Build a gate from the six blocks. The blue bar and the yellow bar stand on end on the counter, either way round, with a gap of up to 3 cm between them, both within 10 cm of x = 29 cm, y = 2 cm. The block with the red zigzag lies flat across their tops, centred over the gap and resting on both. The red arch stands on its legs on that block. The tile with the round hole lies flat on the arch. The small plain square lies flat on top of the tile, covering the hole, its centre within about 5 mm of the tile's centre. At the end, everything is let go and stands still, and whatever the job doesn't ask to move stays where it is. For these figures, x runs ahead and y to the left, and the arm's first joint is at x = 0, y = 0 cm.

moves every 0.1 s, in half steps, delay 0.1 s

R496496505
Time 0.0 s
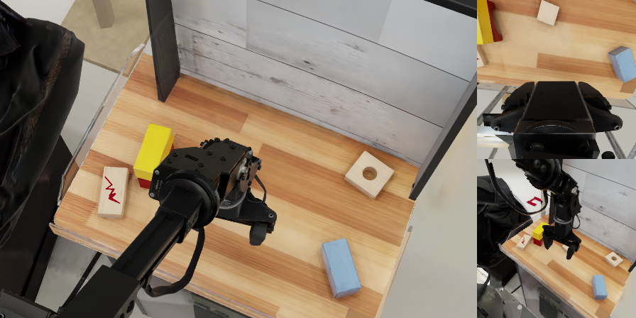C569 R501704310506600497403506523056

R491492516
R465500555496500501500
R440508591491500504500
R423514609481496507500
R416514609474498511500
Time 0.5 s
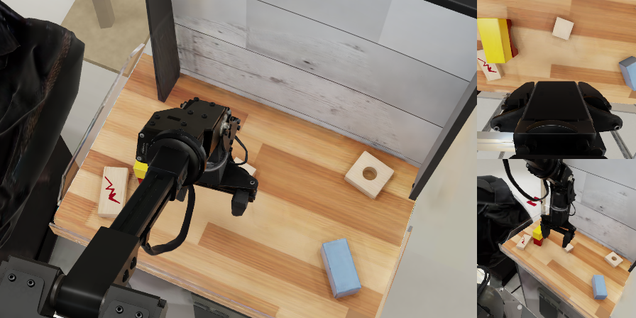C569 R494704320504599491403506525056

R429520594479498508500
R441528573484500506500
R467526541491500504500
R485522516
R492510506
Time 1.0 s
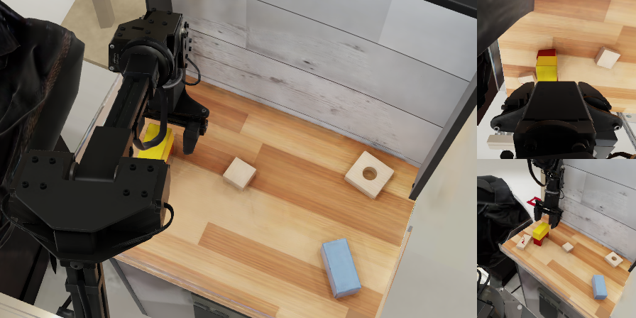C569 R482708336498597475403504525056

R494502507
R494500507
R494502507
R494502507
R493502508
R494500505
R497500503
hold
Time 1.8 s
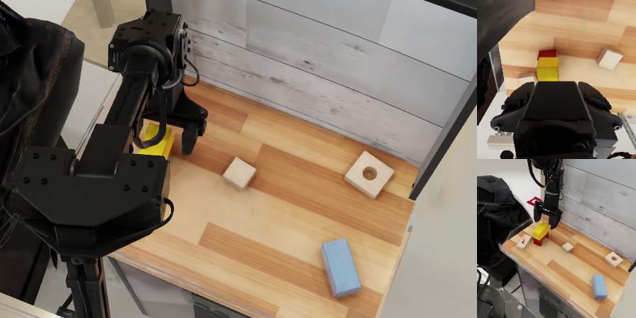C569 R482709336498597474403504524056

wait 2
R498512499
R497522497
R501534496499500498500
R503538497499498498500
R502534492
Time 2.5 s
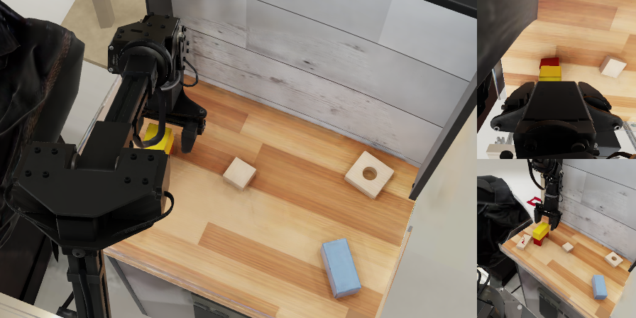C569 R481714338498597478403504525056

R502528492498494499500
R502518494498494499460
R500512492496498499460
R502506494498498499460
R502504494498498499473
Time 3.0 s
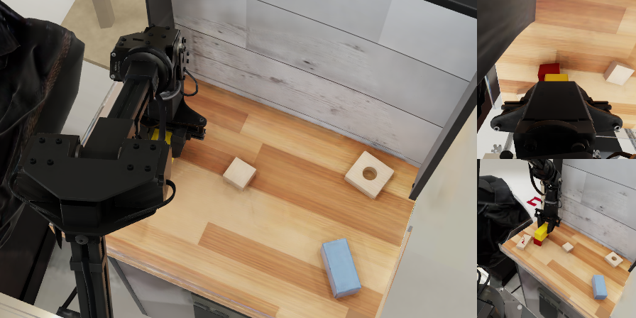C569 R481718338499597477403504525029

R502504494498498499473
R502504494498498499473
R502504494
R501504496
R501504496
hold
R500478506502500501490
R502456515504502499490
R504458493497522482490
R505466470487542465490
R507480454485554452490
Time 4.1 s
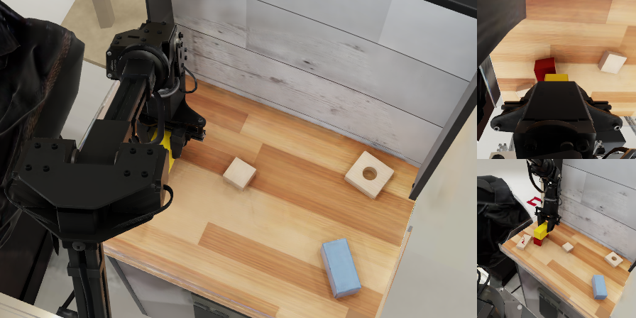C569 R482714336504596473407514535029

R510494443483562443490
R512498445487562438490
R516498453492558433490
R521494458497556430490
R521494462500554429490
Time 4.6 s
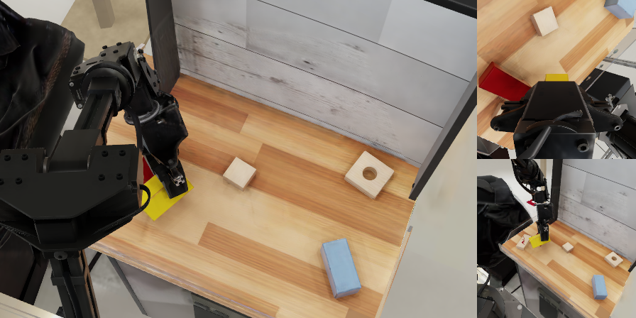C569 R486711320536579450471560574029

R524494467503550426490
R527494472506546423490
R529490479511542420490
R530488482513538418490
R532488484518532418490
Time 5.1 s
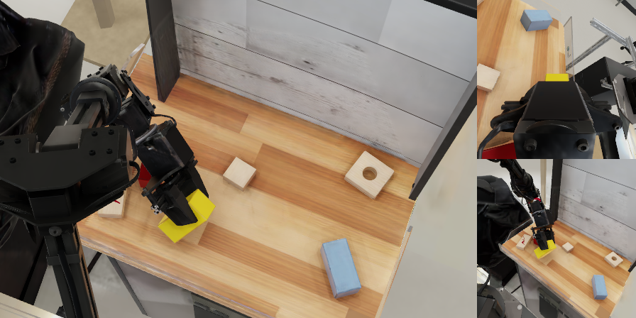C569 R492709312555552435542551576029

R532488489520526416490
R525498493516518430490
R520510495515512442490
R513512500509506467490
R505510504502502492490
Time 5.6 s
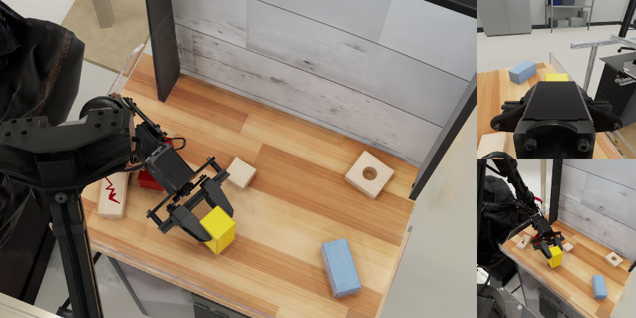C569 R497709308566522428573503568029

R500500506
R500498506
R502496507
R502496507
R502496507
R502496507
R501496504
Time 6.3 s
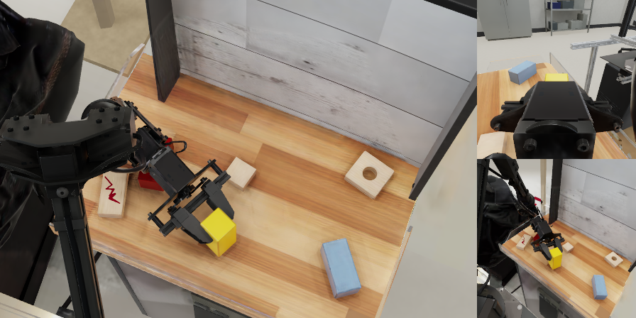C569 R498710308566521428573502568029

R501498502
hold
hold
R498504501502502501490
R498510499
R496514499501502502490
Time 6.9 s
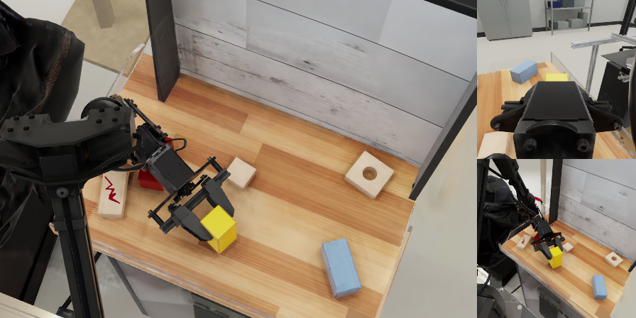C569 R498710309567521429573500568029

R497518497
R499518498501502502490
R498518499
R499516498
R499514496
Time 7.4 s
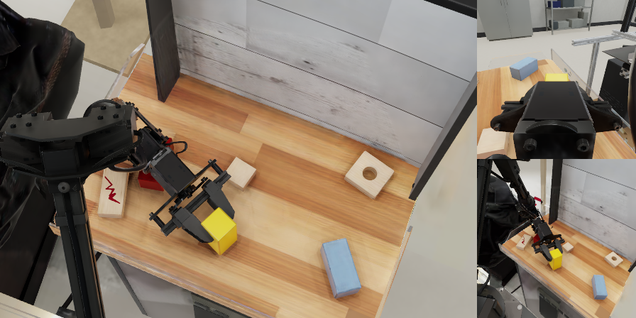C569 R498713309567521429573500568029

R500514494497502503490
R498514491495502503490
R498514491493502502490
R498516491493502502490
R500500500500500500490
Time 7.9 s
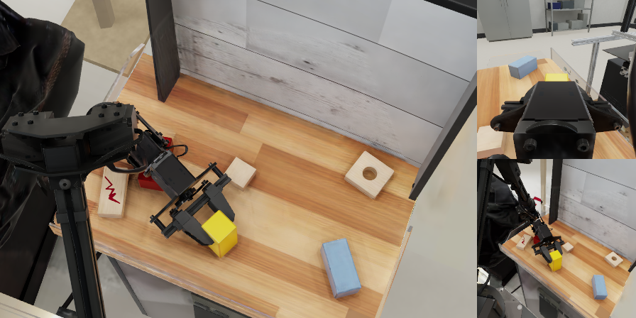C569 R498714308567520428573500568029

R500500500
R501506496
R499504498
R498500499498502501508
R499494502
R500494500498500501518
R500498500499500502518
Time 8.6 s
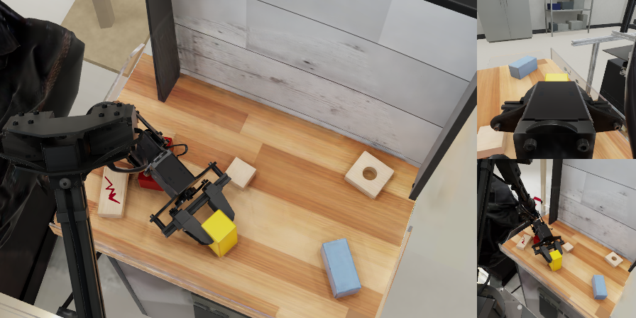C569 R498714309567520428573500568032

R501498498500502500511
hold
hold
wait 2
R488496507498498501500
R477494514497498503500
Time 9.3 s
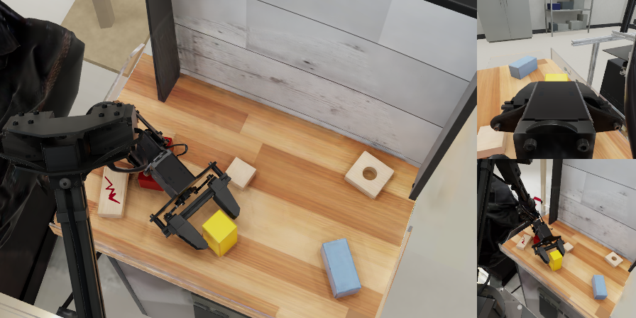C569 R498714309567519428573500568046

R468470524
R462446531
R488420505514506508500
R515402477529514515500
R557434456547536524500
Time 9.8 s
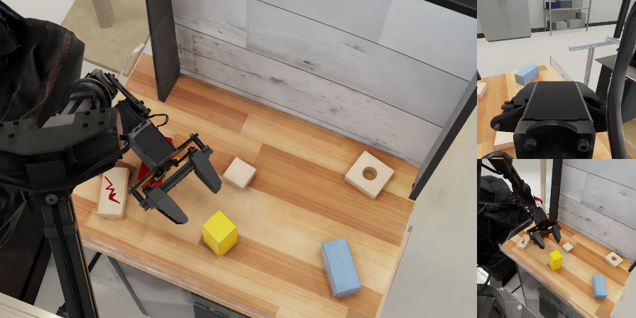C569 R493698311563527428576498565046

R590478443559556534500
R606516450549558531500
R610540459536552527500
R611550476522536519500
R612554489510522509500
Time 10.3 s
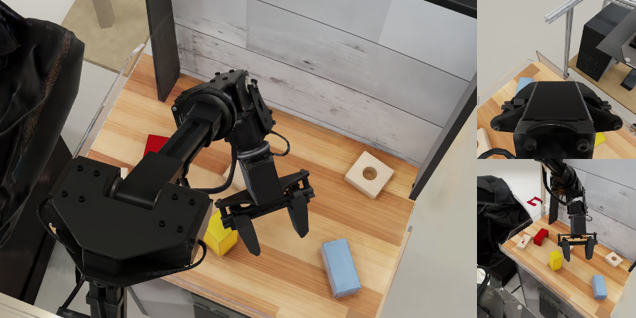C569 R514702302522565427596500530046

R589552501505510504500
R567546507
R534532504
R512520503
R503510503
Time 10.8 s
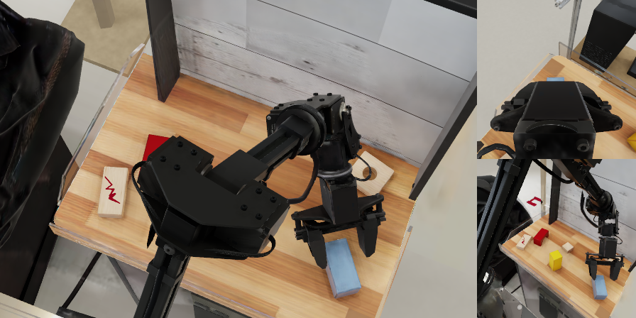C569 R529712302513568428598503521046

R503506503
R503502503
hold
R503502503
hold
hold
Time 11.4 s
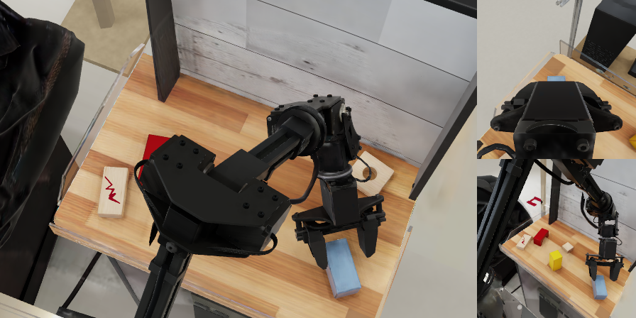C569 R529713302514568428598503522046

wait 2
R492512498498498499500
R487524496
R488536497498498501500
R492542498
R497536503500498500500
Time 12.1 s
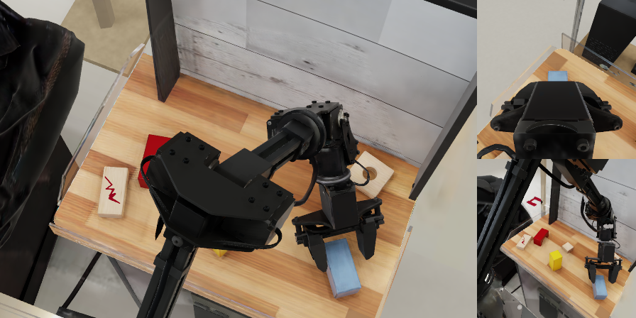C569 R530718302515569429597503523046

R502526509503498497500
R500514506501500496460
R498510501498500499460
R499504502500500500469
R498502501501502498473
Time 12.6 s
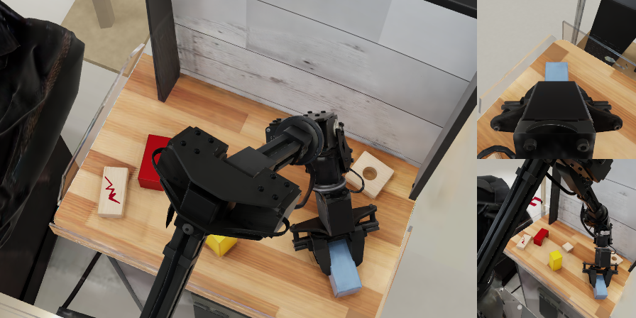C569 R530723302516569429597503524028

R498502501501500498473
R498502501501500498473
R494486498499502502490
R490470493497502503490
R485452500491476522490
R485436510488450540490
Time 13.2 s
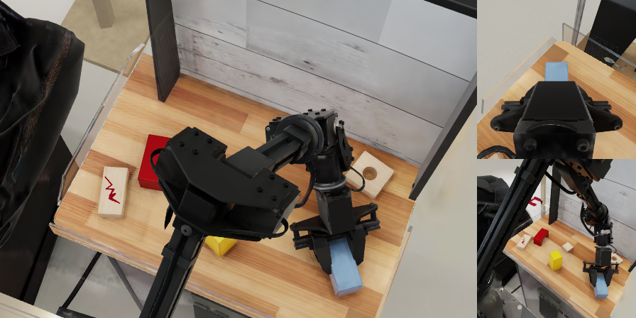C569 R530721302516568429596506528028

R475438516485436550490
R470444518482430555490
R465450519479428557490
R463454520480428555490
R461460518478428554490
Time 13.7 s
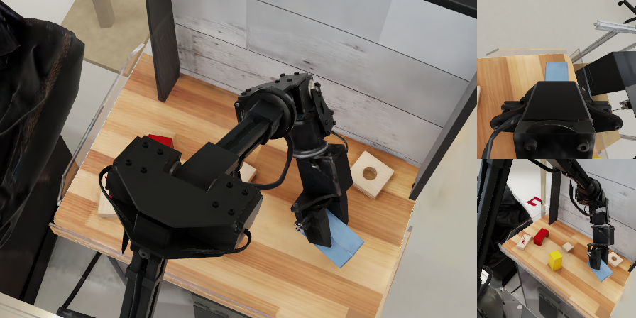C569 R526706307527568432548551571028

R460462517474428553490
R458466517472428552490
R456468516472428552490
R456470516470426552490
R456472514468426551490
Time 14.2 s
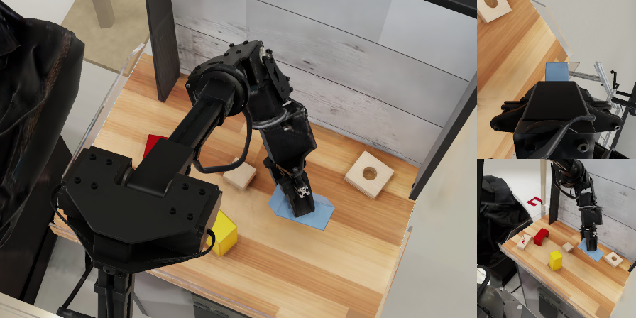C569 R519698313538569438466573560028

R454478514467428551490
R454478514467428549490
R454482514465428548490
R452486513463428548490
R450492513461428547490
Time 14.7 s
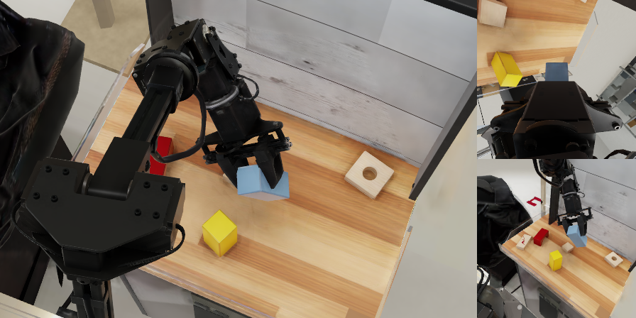C569 R510694319546570445415552494028

R449494510460428545490
R441506508459430542490
R436518506459430542490
R443558496474460524490
R451594488494490505490
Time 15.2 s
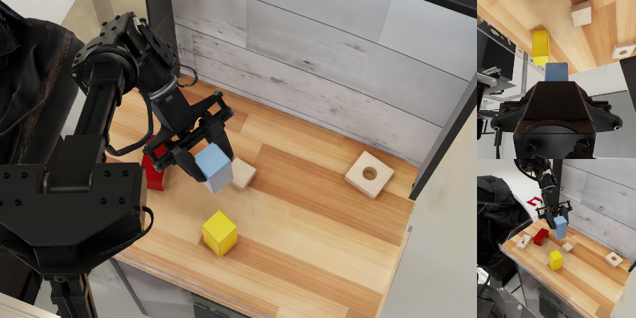C569 R497697324551572453428506431028

R477596479
R498576479
R502544486
R500522492
R500508494
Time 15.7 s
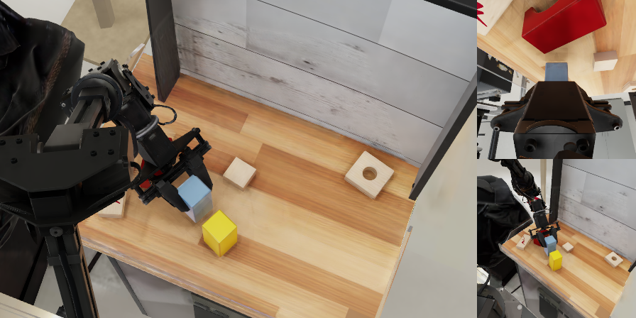C569 R492715322552572453431503428028

R500502494
R499500496
R499500496
R499500496
R501500496
hold
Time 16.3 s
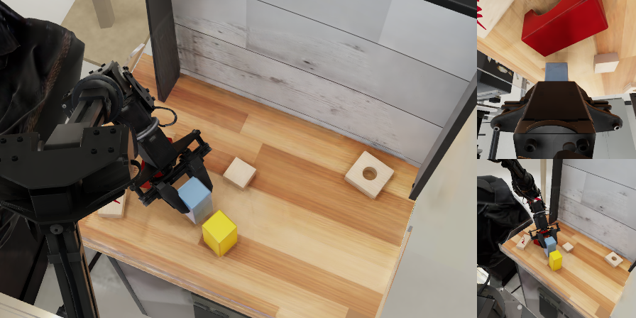C569 R492716322552571453430503428028

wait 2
R501506498
R501510498
R499512498
R499514498
R501514498
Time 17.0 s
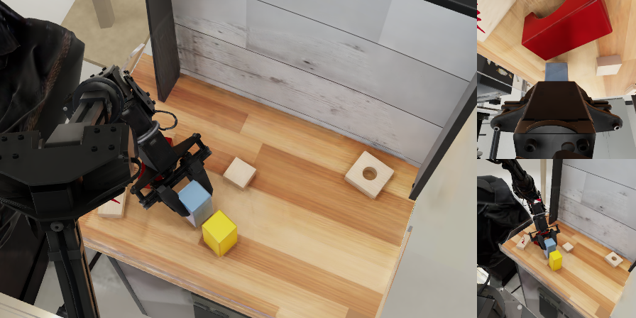C569 R492717321552571453430503428028

R501512498
R501510498496500501490
R499510496
R499510496496498501490
R500512494494498500490
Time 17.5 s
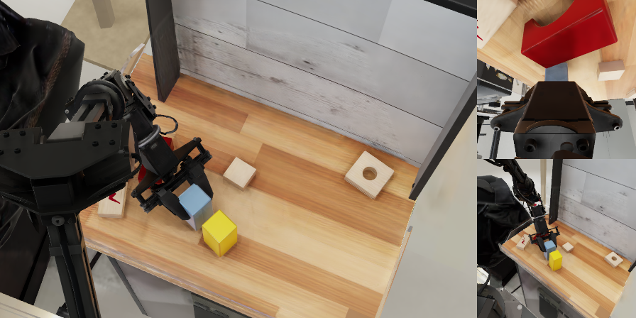C569 R492719321552571452430503429028

R500500500500500500490
R500500500
R499504498
hold
R500500500498500499507
R499494502
R500496500498500499518
R499498502500500500517
R499498502499500502511
hold
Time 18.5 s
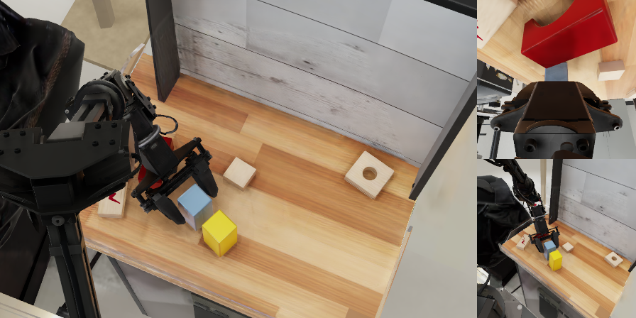C569 R492719321552571452430503429045

hold
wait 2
R493488508
R488476519503500503500
R478458533513506504500
R472442540522512504500
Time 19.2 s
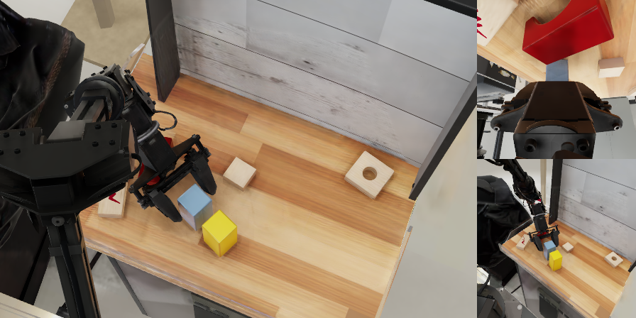C569 R491717322550571450428502431045

R465442534547528510500
R462448522565546513500
R450468508568554518500
R438494490562556522500
R431526478552558528500
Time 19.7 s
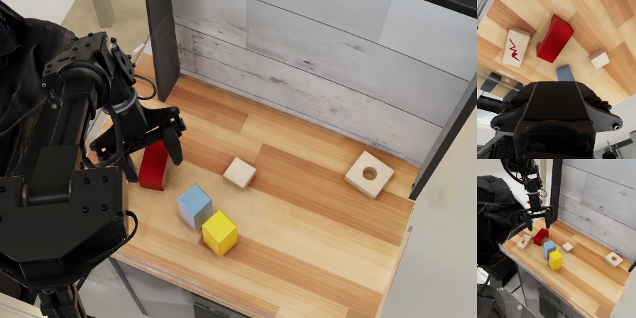C569 R478707328524595479405518474045

R425546472549558531500
R447552474529536521500
R473550478512514510500
R490534491505506504500
R496522493
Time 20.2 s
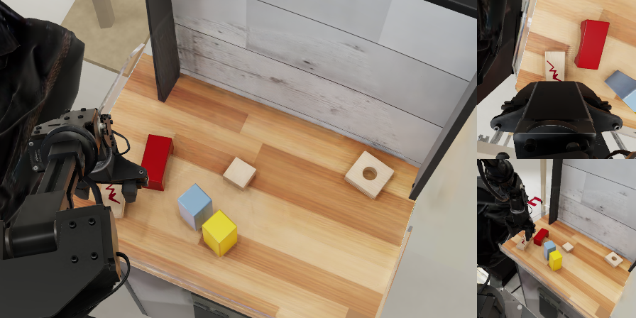C569 R466717324504600501400504505045

R499510498
R498504499
hold
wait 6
R500508500
R500518500
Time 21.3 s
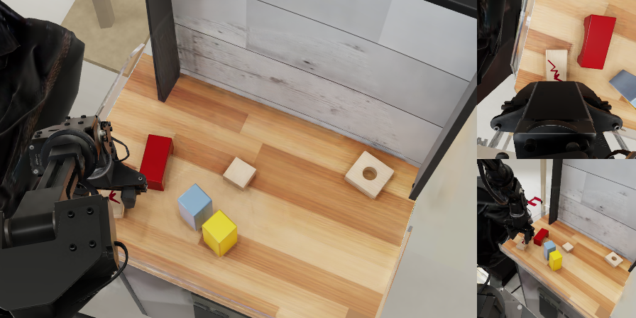C569 R466719324504600501400504505045

R501528498500502500500
R501532496
R501528496
R501524496
R501514498500500500460
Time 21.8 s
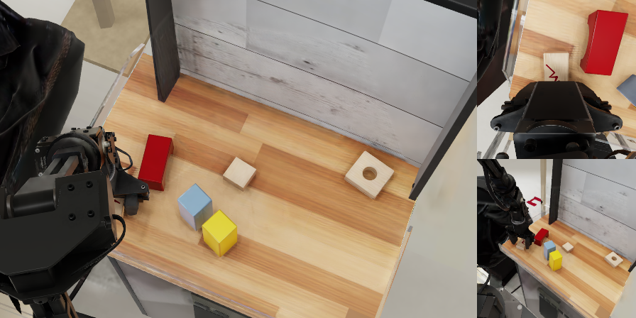C569 R466725324504600502400504507045

R501508498500498500460
R500504500500498500469
R500502500500500500473
R500502500500500500473
R501502498500500500473
R498482508
R497462516504500501490
R503430503504476499490
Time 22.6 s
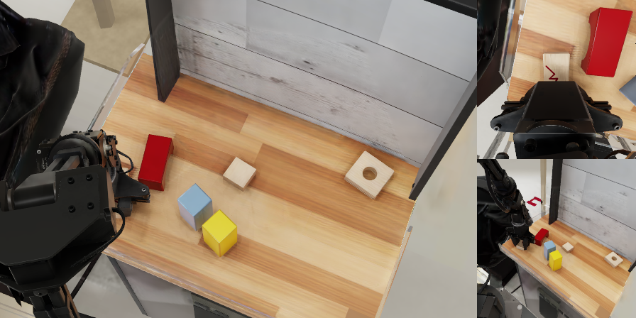C569 R466726323504600501400504507029

R512406487504454499490
R532406470506428500490
R550416456507412498490
R576436453503422497490
R594448463503430497490
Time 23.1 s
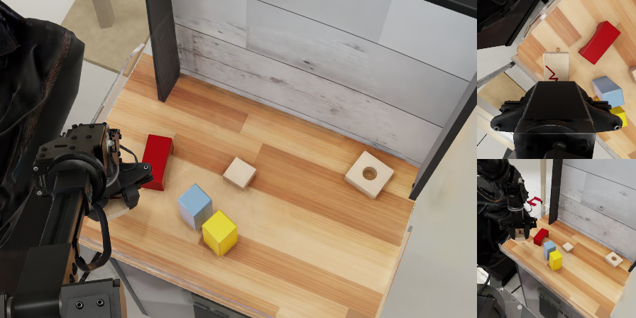C569 R472705317500600506417503444029

R613474485501466496490
R622494502
R597514511
R566528515
R533524509
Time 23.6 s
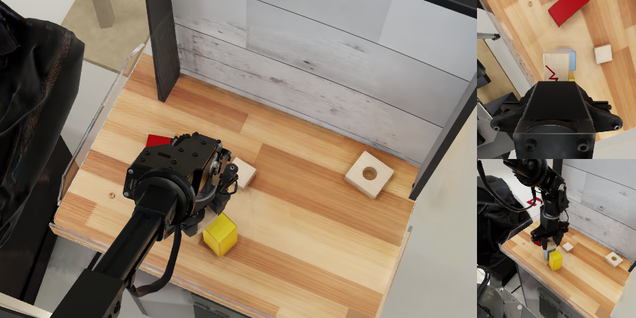C569 R494706316500600505426503432029

R513516504
R508504502
R506498502
R506496502
R506496500
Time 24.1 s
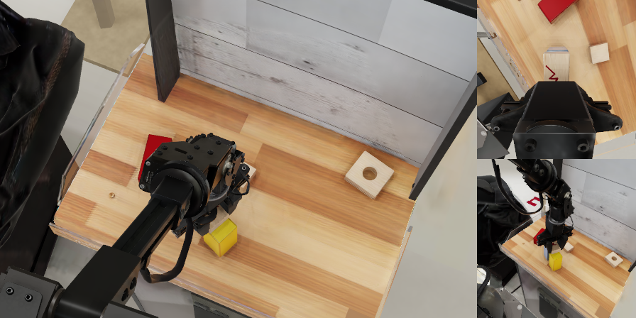C569 R496708316500600505426503433029

R506496502
R506496502
R504498499
R504498501
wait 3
R499504498498498501490
R500508494
R498512491
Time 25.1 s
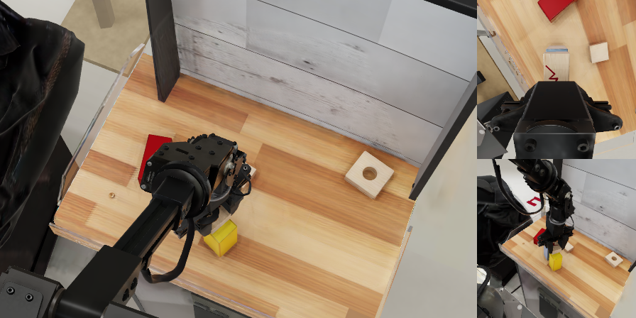C569 R496708316500600505427503432029

R497514489496500501490
R498514491
R500516492
R500516494
R498516493
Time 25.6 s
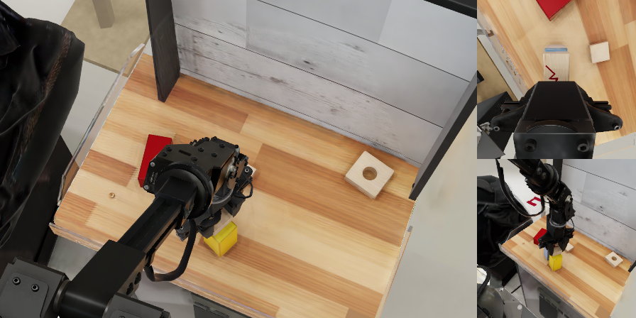C569 R497710316501600505427504431029

R498514491496500501490
R497514489493500502490
R497514489493500502490
R495516488493500502490
R500500500500500500490
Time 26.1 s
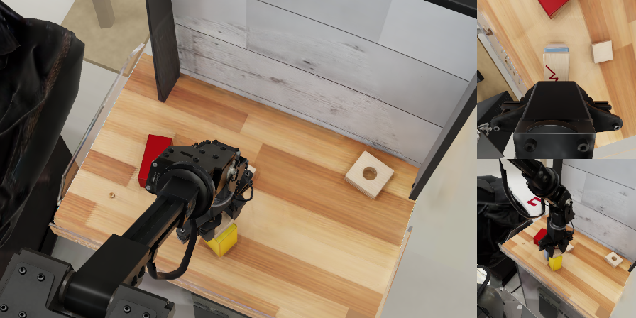C569 R497712316501600504427503431029

R500500500
R497506495
R499504498
R501500498498500501507
R498496499
R498498499498500499518
R499502496498500499518
R499500498499500502511
hold
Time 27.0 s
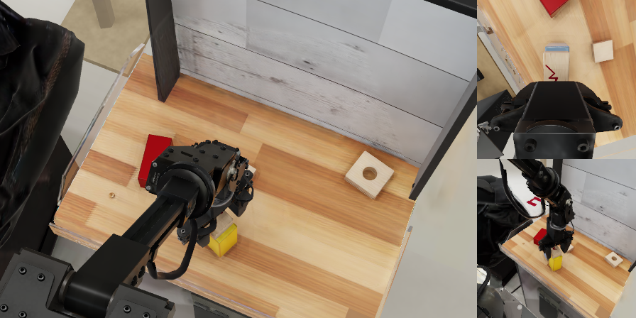C569 R497712316501600503428503431045

hold
hold
hold
R500486500
R501472504501502498500
R493454517
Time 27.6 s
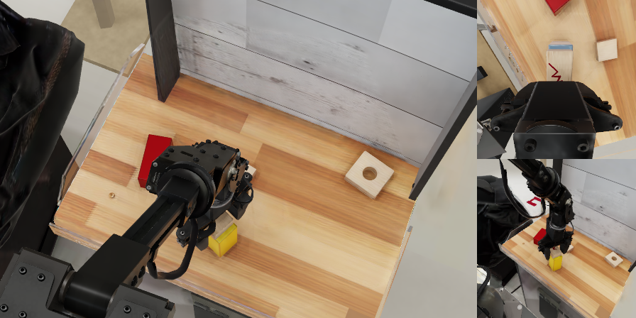C569 R497710315500600501428500430046

R483440524
R468460559502518499500
R454482593502536499500
R448506601502556499500
R446526593498574499500
